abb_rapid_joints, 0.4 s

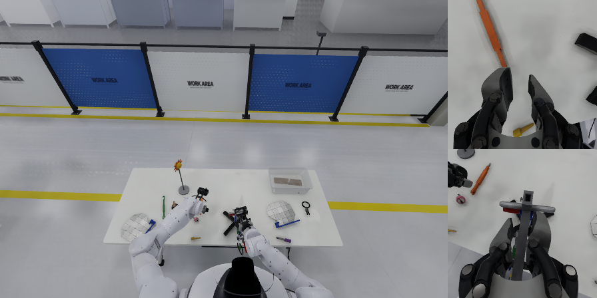R joints -66 -65 43 -117 -72 33 48, 462 -37 204, 82 31 -48, 35 -94 0, 28. L joints 26 -56 -20 -72 23 16 -52, 566 187 87, 43 -16 -89, -29 -96 3, 22. Camera -101 44 1323, 70 2 -71, 3 -100 0
T_ROB_R: MoveAbsJ [-65.9,-65.3,43.0,-116.6,-72.5,33.1,48.1], vmax, fine, tool0;
T_ROB_R: g_MoveTo 27.8;
T_ROB_L: MoveAbsJ [25.6,-55.9,-20.5,-72.0,23.1,16.1,-51.7], vmax, fine, tool0;
T_ROB_L: g_MoveTo 22.1;

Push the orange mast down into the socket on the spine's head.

T_ROB_R: g_MoveTo 26.8;
T_ROB_L: MoveAbsJ [28.9,-60.6,-22.8,-65.4,23.9,31.0,-47.0], vmax, fine, tool0;
T_ROB_L: g_MoveTo 22.4;
